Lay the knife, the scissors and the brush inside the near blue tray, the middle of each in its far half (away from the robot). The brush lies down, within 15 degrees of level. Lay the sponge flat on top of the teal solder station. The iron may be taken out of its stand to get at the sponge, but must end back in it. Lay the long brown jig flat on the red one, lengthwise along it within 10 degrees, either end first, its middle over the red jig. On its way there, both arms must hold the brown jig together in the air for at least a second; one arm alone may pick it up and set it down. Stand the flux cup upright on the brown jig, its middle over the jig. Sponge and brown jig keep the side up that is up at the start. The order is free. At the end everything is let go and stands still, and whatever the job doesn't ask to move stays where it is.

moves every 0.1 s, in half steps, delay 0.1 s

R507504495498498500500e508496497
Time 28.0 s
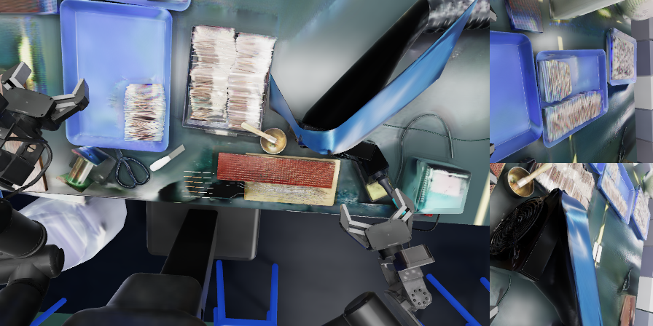C605 R564650196475559577595500531107e525631090 L409652258522559578597498474107e379648149

R526514482496494499500e527482488
R551522464492490499500e549464477
R575526447488488500500e569446472
R594516438488486498500e581432472
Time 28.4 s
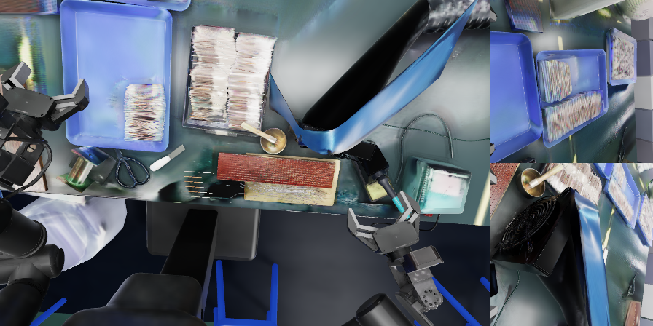C605 R571653191470561573593501537107e532627087 L409652258522559578597498474107e379648149

R604502438489488495500e584424478
R605486444493490495500e581424488
R595476456495490497500e570430496
R576474469497494496500e555444502
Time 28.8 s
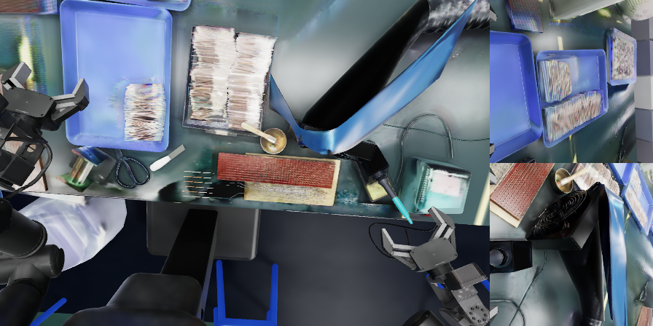C605 R590651181464565567589501546107e547613083 L409652258522559578597498474107e379648149

R548480483e533464503
R519492491e512484500
R506498497
hold
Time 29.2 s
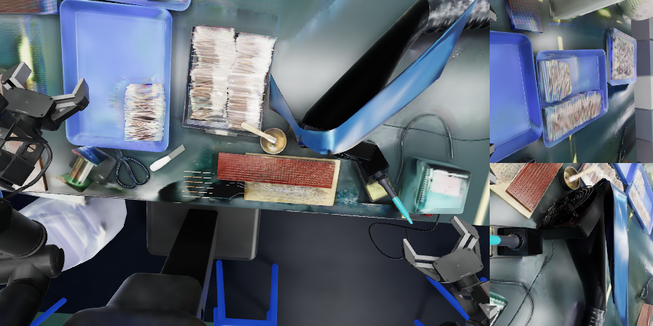C605 R598648177464566566588500547107e553607084 L409652258522559578597498474107e379648149

hold
hold
hold
R498510502500498500460
R496522503500498500460
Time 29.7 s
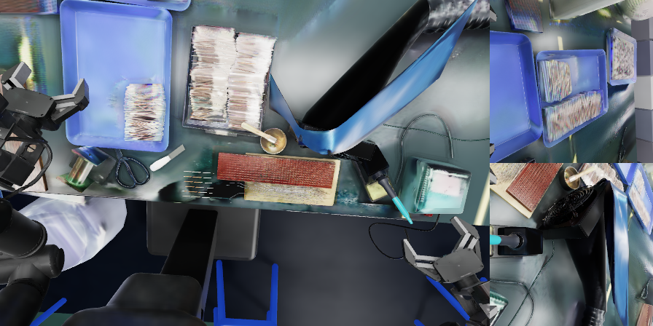C605 R598649177464566566588500547104e553607084 L409652258522559578597498474107e379648149

R492530503500500500460
R492532503500502500460
R492532503500500500468
R494532503500500500480
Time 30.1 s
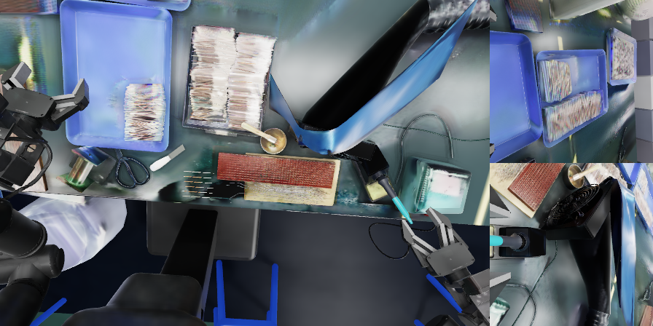C605 R597654178464566566588500548050e553608084 L409652258522559578597498474107e379648149

R496520501500500500492
R494520501
R494524503
R494528503
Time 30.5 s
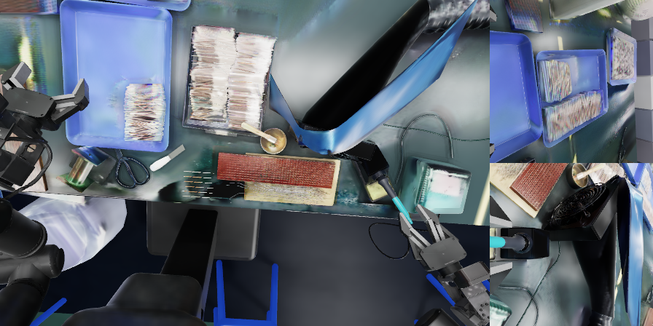C605 R596658178464566566588500548036e552610085 L409652258522559578597498474107e379648149

R494524503
R494522503
R496520503
R496518503
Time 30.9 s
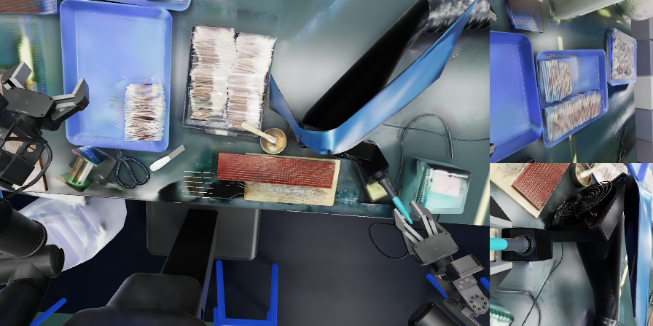C605 R595663179464566566588500548036e552611086 L409652258522559578597498474107e379648149

R496518503
R496516503
R498510502
R496508503
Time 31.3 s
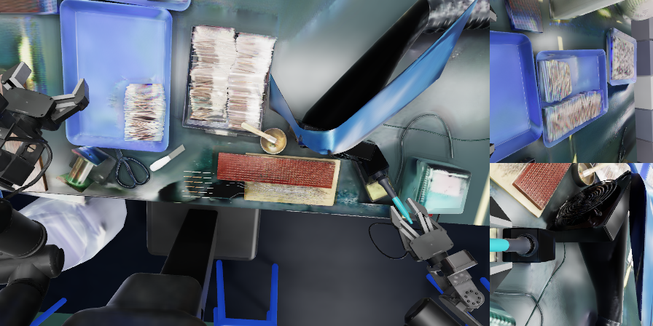C605 R595665179464566566588500548036e552612086 L409652258522559578597498474107e379648149

R497510505
R497512505
R497510505
R497508505
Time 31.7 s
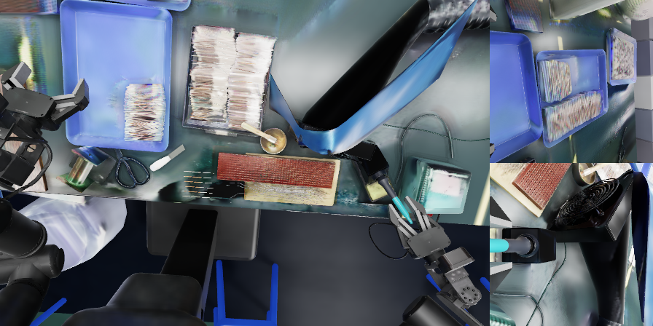C605 R594667180464566566588500548036e551613087 L409652258522559578597498474107e379648149

R497508505
R497508505
R497508505
R499508504
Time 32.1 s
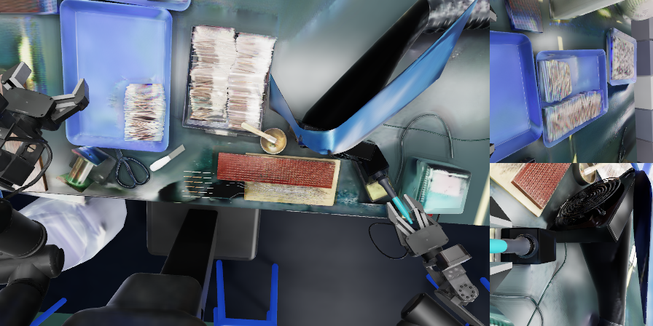C605 R594668181464566566588500548036e551613087 L409652258522559578597498474107e379648149

R499508504
R497508507
R497508507
R497508505
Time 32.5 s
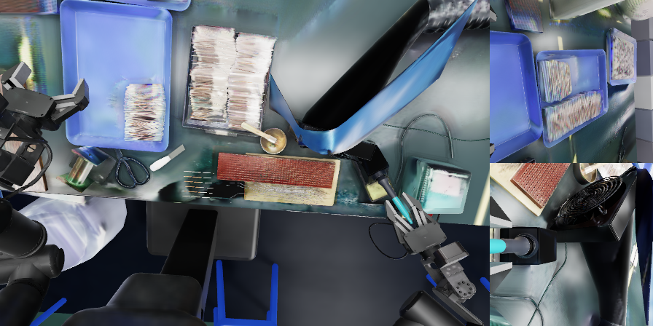C605 R593670181464566566588500548036e551614088 L409652258522559578597498474107e379648149

R499506504
R498504502500502500464
R500502502500502500464
R498502500500500500475
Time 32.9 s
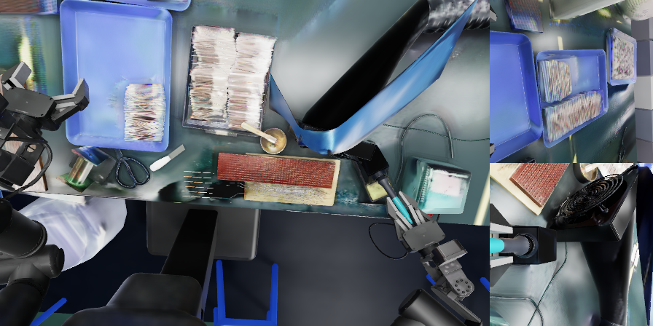C605 R593670182465566566588500547021e551614088 L409652258522559578597498474107e379648149

R498502500500500500484
R498502500500500500484
R498502500500500500484
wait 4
R505494491
R508486485
R513478478
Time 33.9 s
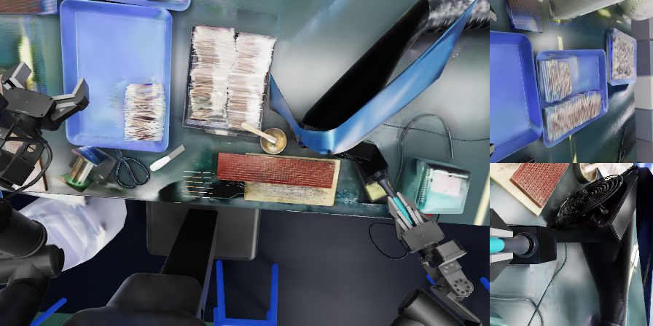C605 R593670181464566566588500547017e551614088 L409652258522559578597498474107e379648149

R512482484
R512482486
R512478484
R515474480
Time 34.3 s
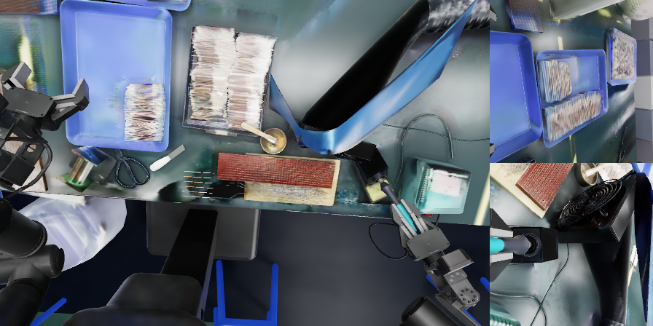C605 R595667178464566566588500547017e551613086 L409652258522559578597498474107e379648149

R514476482
R514478482
R514476482500500498490
R515476480
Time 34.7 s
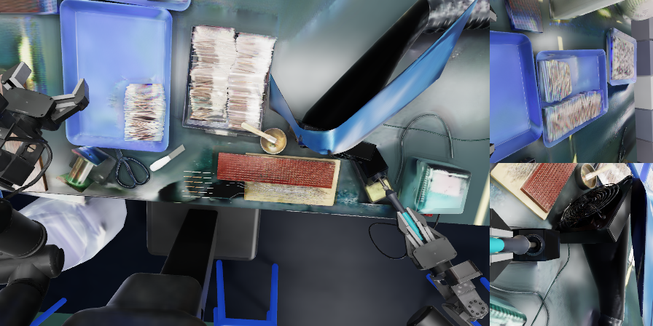C605 R597663174464566566588500548017e551611084 L409652258522559578597498474107e379648149

R513474480498502498490
R513474480
R513474480
R510482486
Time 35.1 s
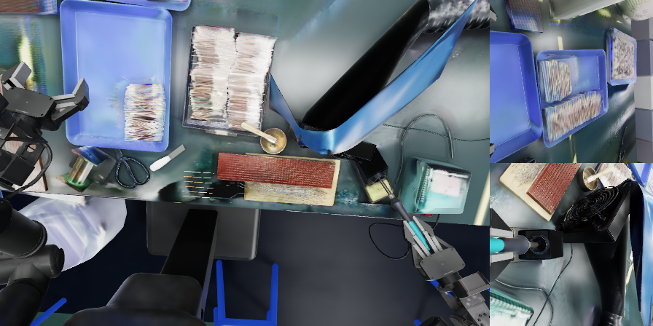C605 R599659170465567565588500547017e551608083 L409652258522559578597498474107e379648149

R510484488485500492490
R512482486471500484490
R511478490467498479490
R506482489467498481490
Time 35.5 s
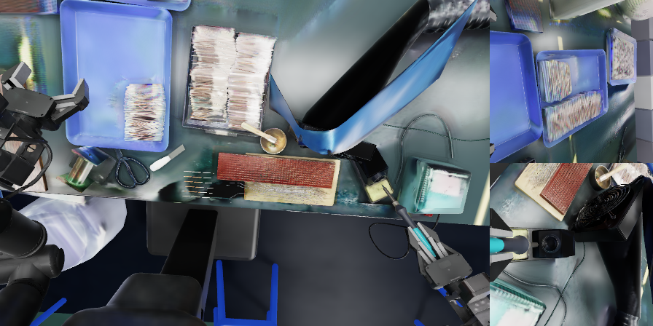C605 R601657167471578555589501546017e552603081 L409652258522559578597498474107e379648149

R503492493478498487490
R504500497491498493490
R504504497495500497490
R502504498496500499490
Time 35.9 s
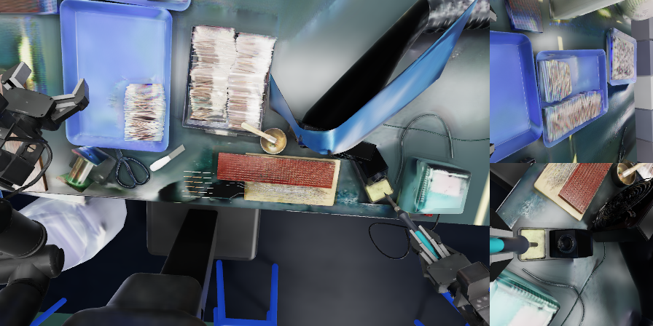C605 R602656165477587544588500547017e555597080 L409652258522559578597498474107e379648149

R502504500496500499490
R504504499495500497490
R502504500
R502504498496498499490
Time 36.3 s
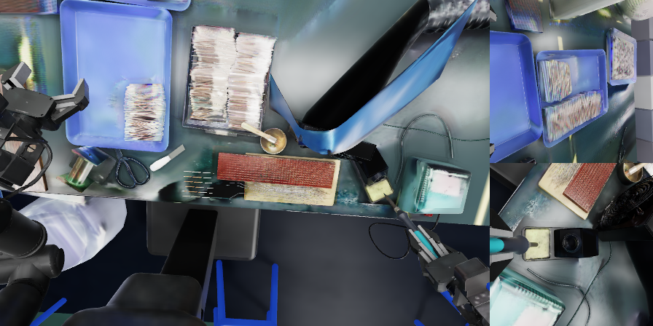C605 R602658165478588542588500547017e556596080 L409652258522559578597498474107e379648149

R502504498496498499490
R504504499495500497490
R504506497
R502504500496500499490
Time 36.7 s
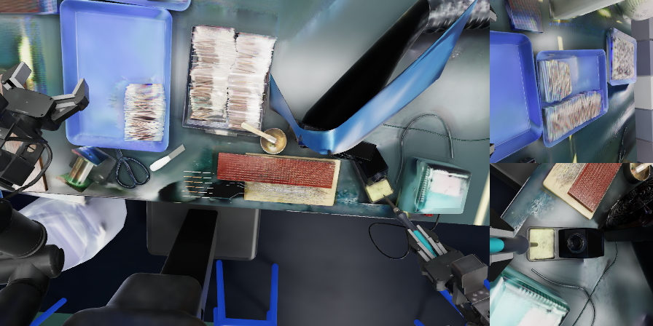C605 R602659164479590539588500547017e556595081 L409652258522559578597498474107e379648149

R502504498
R502502500498498498490
hold
hold
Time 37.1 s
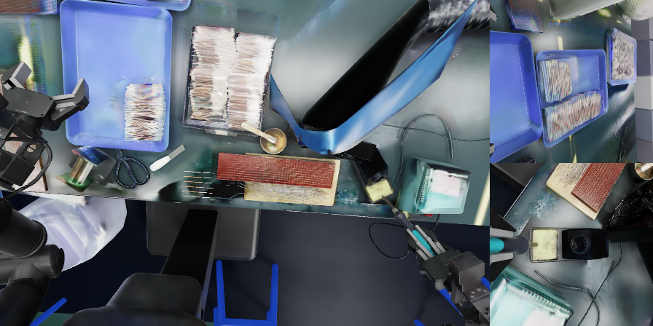C605 R602660164480591537588501547017e557595081 L409652258522559578597498474107e379648149

R502496502
R502496502
hold
R504500497
R505504491
R504506487
R504506487
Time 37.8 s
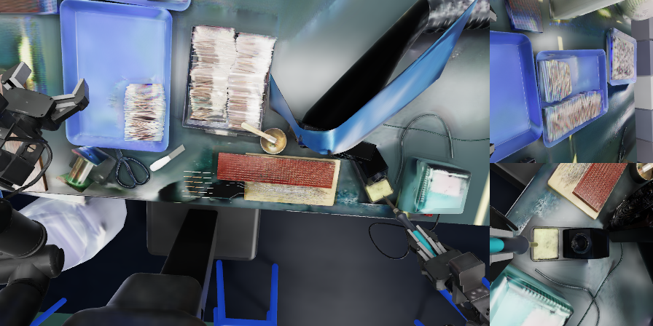C605 R603660163480591537588500548017e557595081 L409652258522559578597498474107e379648149

R503506490500498500490
R501504492
R499508494
R500510498
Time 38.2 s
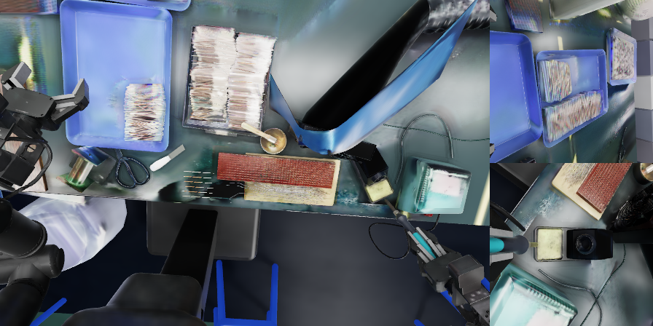C605 R604661162480591537587500549017e556595080 L409652258522559578597498474107e379648149

R500508498
R498504502
R497502505
R497502505
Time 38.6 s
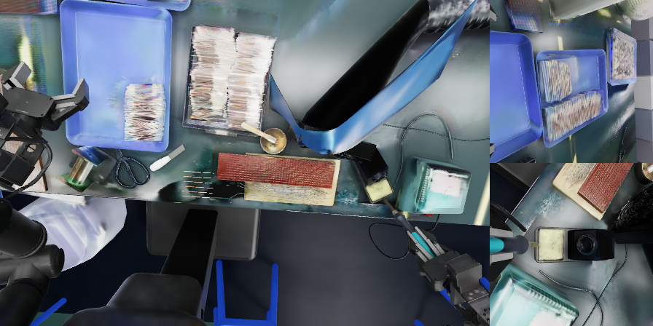C605 R604662161480591537587500548017e556595080 L409652258522559578597498474107e379648149

R497500507
R495500509
R495494509
R495486507
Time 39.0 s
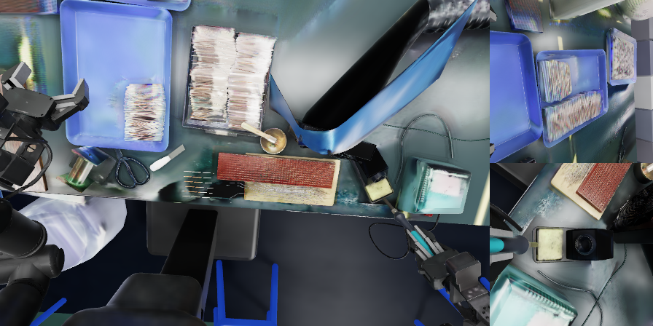C605 R603662162480591537588500548017e557595081 L409652258522559578597498474107e379648149

R497488505
R499494504
hold
hold
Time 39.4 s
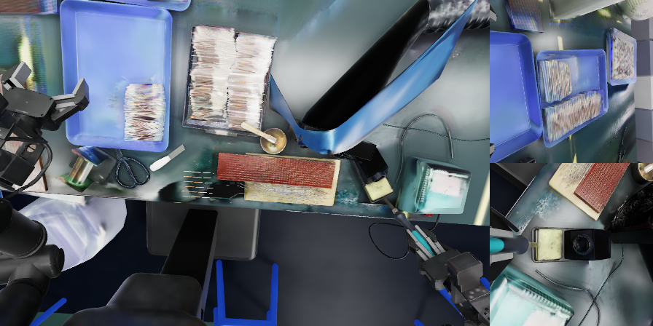C605 R603661163480591537588500548017e557595081 L409652258522559578597498474107e379648149

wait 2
R501502494
R506506489
R505508491
R501510496
R498510500
